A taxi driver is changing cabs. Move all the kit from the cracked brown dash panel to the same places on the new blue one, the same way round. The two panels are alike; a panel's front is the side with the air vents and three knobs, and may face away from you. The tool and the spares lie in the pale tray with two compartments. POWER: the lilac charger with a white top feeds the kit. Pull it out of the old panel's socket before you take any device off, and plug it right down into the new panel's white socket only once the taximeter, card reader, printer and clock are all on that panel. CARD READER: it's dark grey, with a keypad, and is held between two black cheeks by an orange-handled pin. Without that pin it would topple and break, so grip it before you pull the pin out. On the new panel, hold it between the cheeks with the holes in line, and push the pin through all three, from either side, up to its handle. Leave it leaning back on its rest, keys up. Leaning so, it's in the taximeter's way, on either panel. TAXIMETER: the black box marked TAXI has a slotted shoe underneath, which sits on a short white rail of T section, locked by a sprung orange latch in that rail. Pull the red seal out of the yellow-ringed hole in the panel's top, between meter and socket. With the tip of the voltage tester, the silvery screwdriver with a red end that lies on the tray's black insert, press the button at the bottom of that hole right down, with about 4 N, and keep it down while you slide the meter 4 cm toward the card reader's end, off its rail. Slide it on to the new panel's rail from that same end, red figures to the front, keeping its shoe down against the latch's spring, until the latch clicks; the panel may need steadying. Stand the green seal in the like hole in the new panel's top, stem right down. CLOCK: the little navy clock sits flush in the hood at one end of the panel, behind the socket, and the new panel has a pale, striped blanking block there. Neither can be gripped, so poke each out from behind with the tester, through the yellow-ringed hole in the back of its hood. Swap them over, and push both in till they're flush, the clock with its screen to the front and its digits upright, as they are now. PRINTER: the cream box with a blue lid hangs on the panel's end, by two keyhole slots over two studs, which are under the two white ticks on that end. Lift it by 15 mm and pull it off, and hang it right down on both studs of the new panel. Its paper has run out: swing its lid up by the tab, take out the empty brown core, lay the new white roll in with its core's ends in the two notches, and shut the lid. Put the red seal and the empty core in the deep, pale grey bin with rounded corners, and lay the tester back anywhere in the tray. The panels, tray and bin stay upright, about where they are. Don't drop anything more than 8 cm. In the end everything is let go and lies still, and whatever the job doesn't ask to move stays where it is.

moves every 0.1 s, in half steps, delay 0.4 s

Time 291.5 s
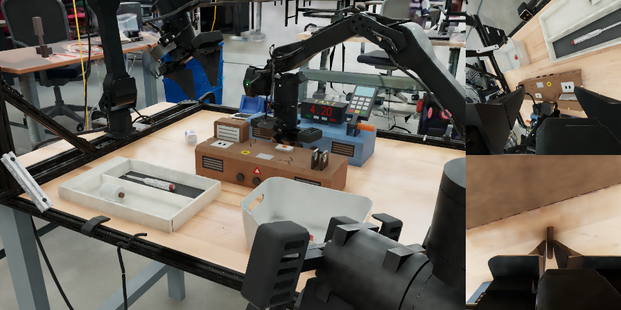C523 R530608496499600500430499571010 L484558471534587464443549566079

R501390497
R503394497
R502438499
R502480499
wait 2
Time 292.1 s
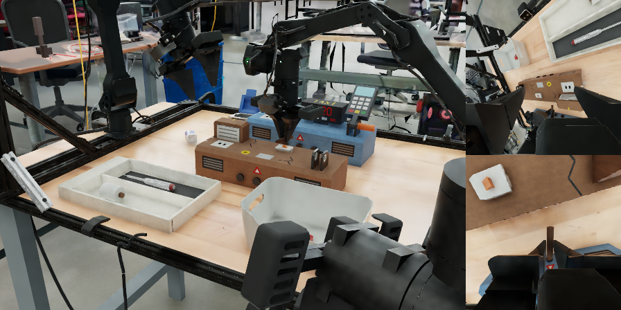C523 R530593496499600500430499571010 L484558471534587464443549566079

hold
hold
hold
hold
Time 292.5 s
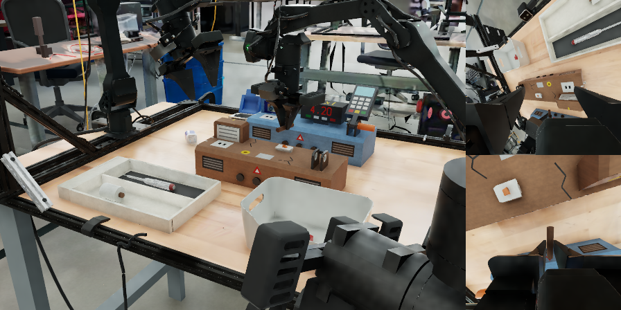C523 R530587496499600500430499571010 L484558471534587464443549566079

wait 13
L494480519500498500500
L480438561500490500500
L464408593500486500500
L463422583498488501500
L480466542
L495494508
hold
hold
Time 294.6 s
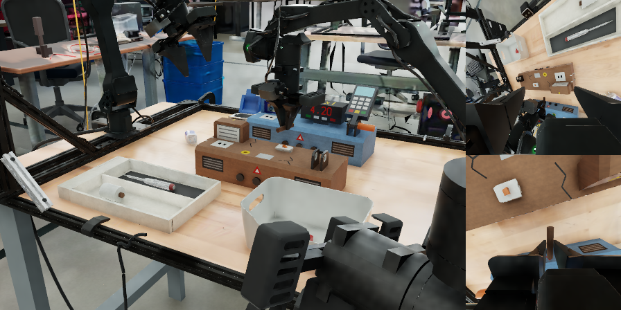C523 R530587496499600500430499571010 L480546483536587467438549562079

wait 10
R491496488
R470492456503498503491
R446486409505496509491
R434480365505494513491
R433478329504494516491
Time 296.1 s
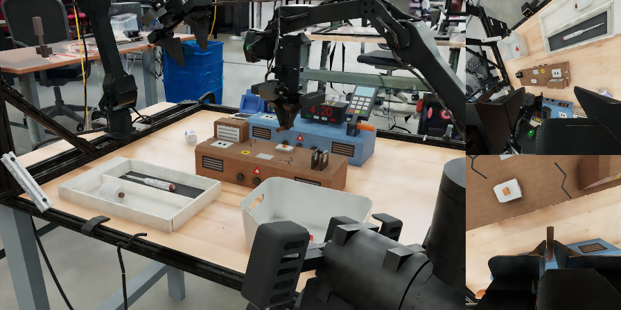C523 R530587495499600500430499571010 L478543486536587467437549560079

R445478303501492519491
R464482291499492520491
R487484295496492519491
R508486313493494515491
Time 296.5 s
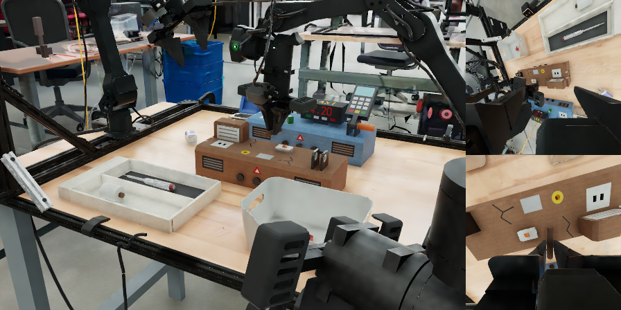C523 R520584475493600504428492568010 L478543486536587467437549560079

R522490344490494514491
R526494381492494512491
R519498431496498506491
R508500471
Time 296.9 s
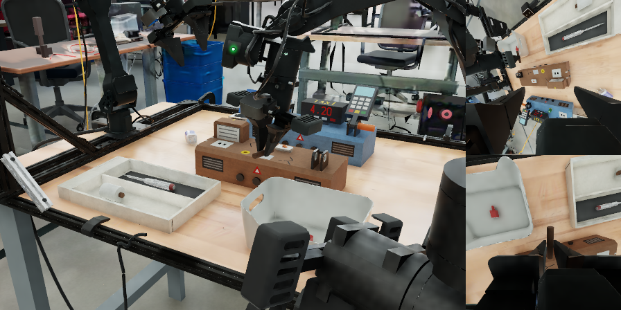C523 R513580434480598502425484564010 L478543486536587467437549560079

R503502497
hold
hold
hold
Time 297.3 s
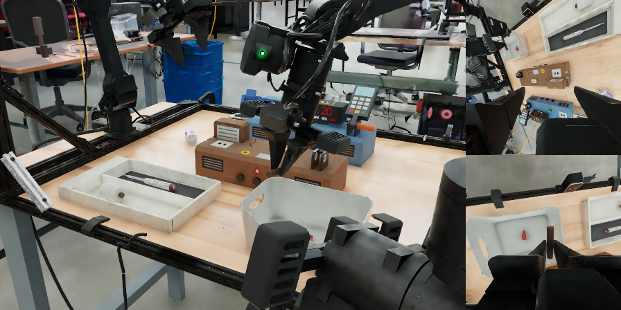C523 R517578413474597497424481563010 L478543486536587467437549560079

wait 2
R498530501
R498560501
R500564500
R498562501
R497568499499500503491
R500562500
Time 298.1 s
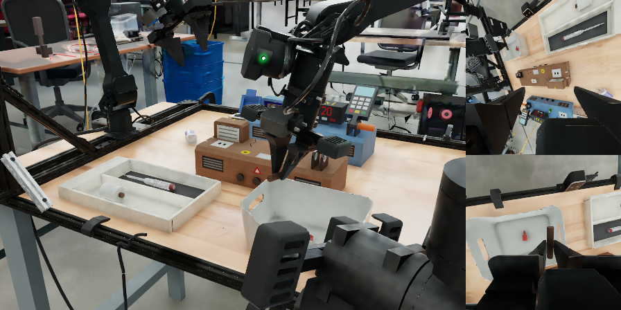C523 R517582413474597497425482563010 L478543486536587467437549560079

R500530500
R498508501
R498500501500500500526
R498500501500500500526
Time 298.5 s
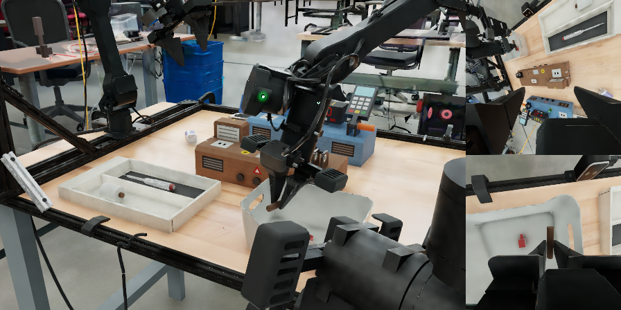C523 R517595413474596497425481563010 L478543486536587467437549560079

R498498501500500500521
hold
hold
hold
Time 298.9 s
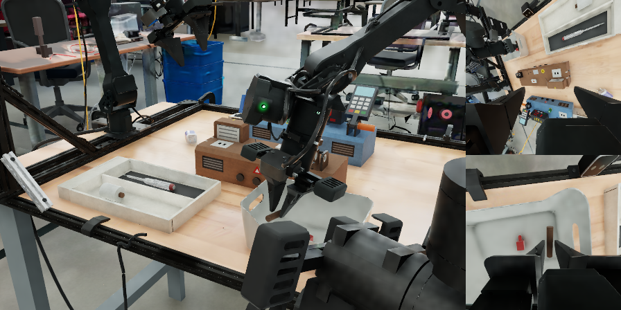C523 R517598413473596497425481563023 L478543486536587467437549560079

hold
R502456499
R504412500
R504406499501500502540
R503426501501500502540
R501462502500500500532
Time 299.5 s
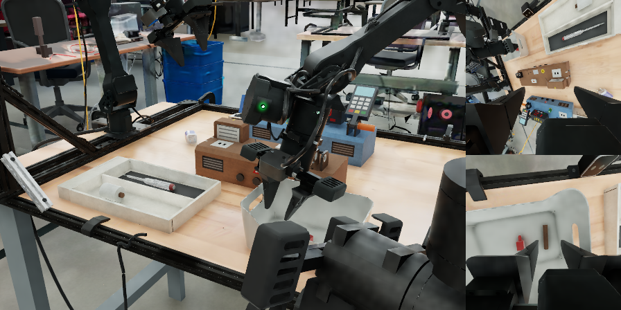C523 R517597413473596497425481563035 L478543486536587467437549560079

R498486501500500500512
hold
hold
hold
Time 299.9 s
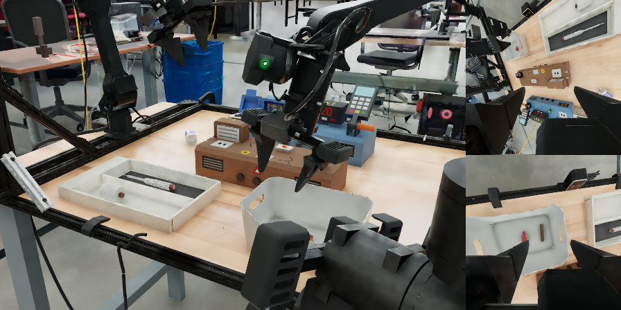C523 R517581413473596497425481563072 L478543486536587467437549560079

hold
L497512486497500503500
L489542453490500514500
L471582413484500532500
L446618386482498548500
L416640380483498558500
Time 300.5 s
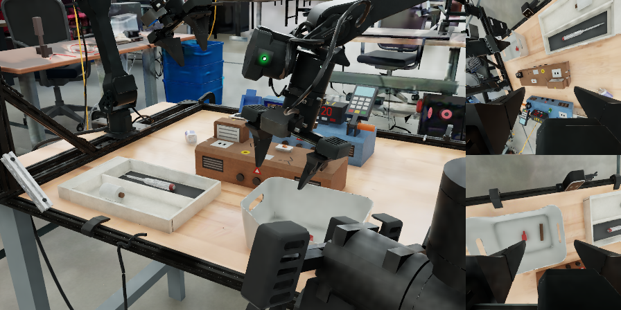C523 R517580413473596498425481563079 L478543486536587466437549561079

L391650392489498562500
L375644417495496562500
L375626447502496557500
L393598472506496545500
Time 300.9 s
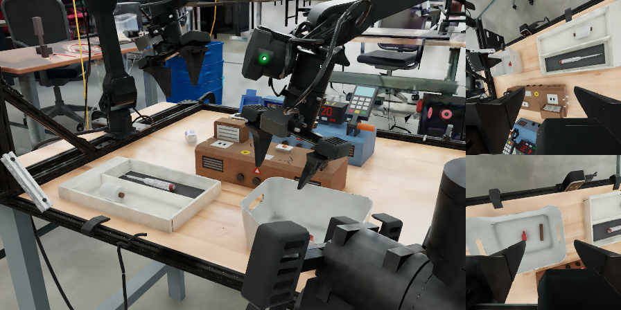C523 R517580413473596498425481563079 L470562468515589458426539555079

L432560489506498528500
L473524497502498512500
L496504500
hold
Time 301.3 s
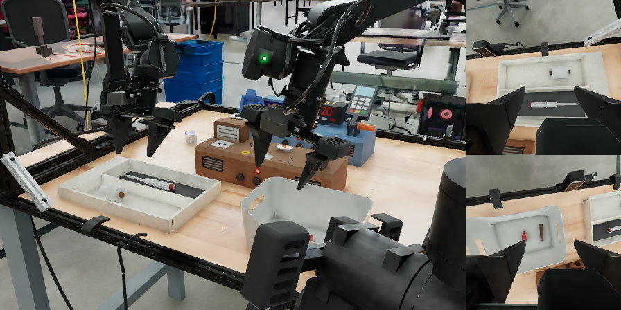C523 R517580413473596498425481563079 L446589454481588456415508552079

hold
hold
L495512498500500500481
L495522491500500500481
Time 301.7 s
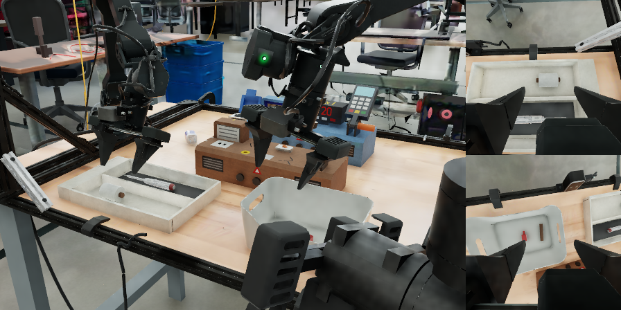C523 R517580413473596498425481563079 L440594453474586457414500551079

L493528492502498499488
L494528489
L493528488
L493526488
L497516493
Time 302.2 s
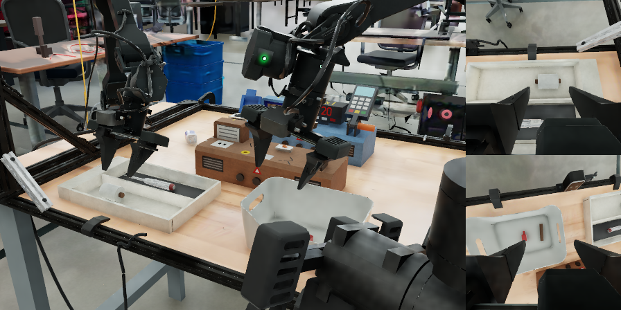C523 R517580413473596498425481563079 L439596452474586457414500551061

L499510496
L499506498
L497506499
L497504499500500500460
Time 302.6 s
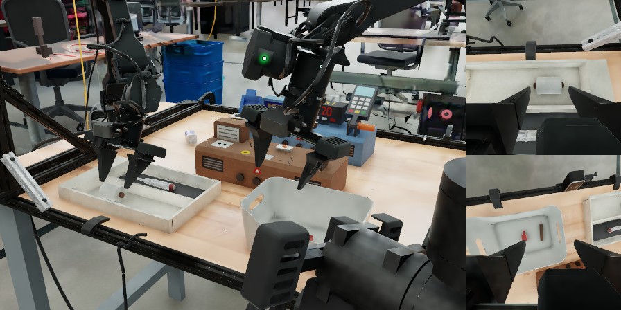C523 R517580413473596498425481563079 L438601450475587457414500551061

L498502501500500500460
L500502500500500500460
L500500500500500500460
L500500500500500500460
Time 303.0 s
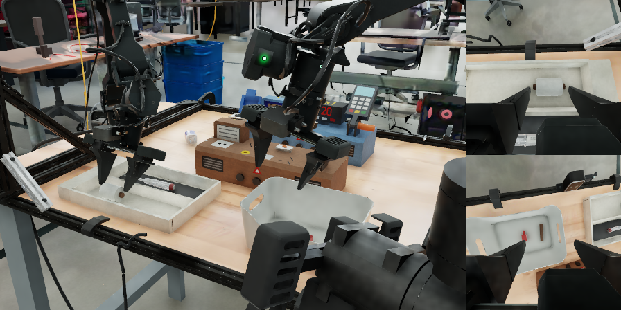C523 R517580413473596498425481563079 L438603449475587457414500551054

L500500500500500500460
L501488502
L500476500
L500470500
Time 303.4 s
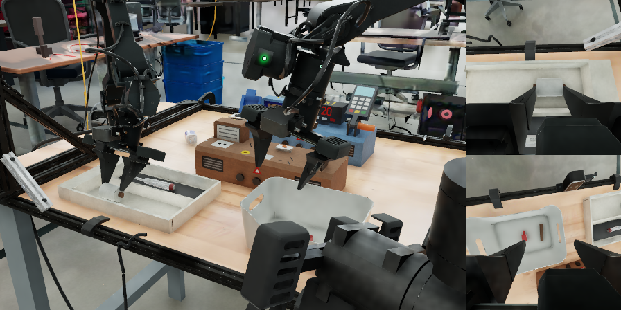C523 R517580413473596498425481563079 L438603449475587457414501551041

L500470500
L500468500
L500468500
L500468500
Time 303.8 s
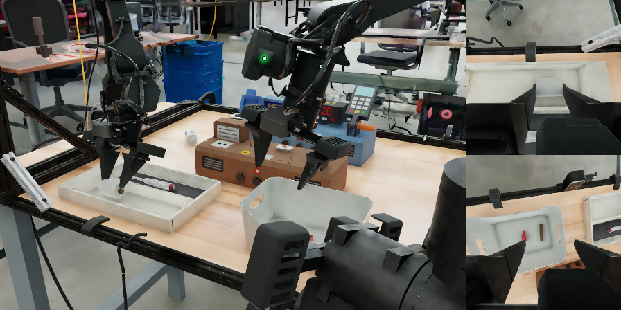C523 R517580413473596498425481563079 L438600449475587457414500550041

L500468500
L500476500
L500478500
L500474500
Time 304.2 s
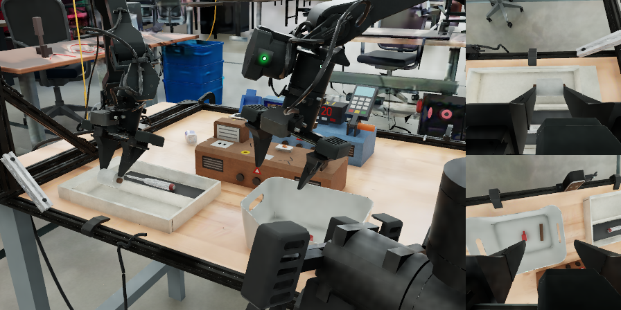C523 R517580413473596498425481563079 L438594449475587457414500550041

L500468500
L500468500
L501470502
L501470502
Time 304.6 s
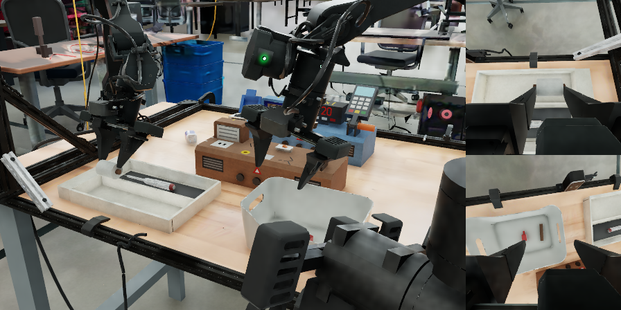C523 R517580413473596498425481563079 L438589449475587457414500551041

L500468500
L502468499
L500476500
L500490500
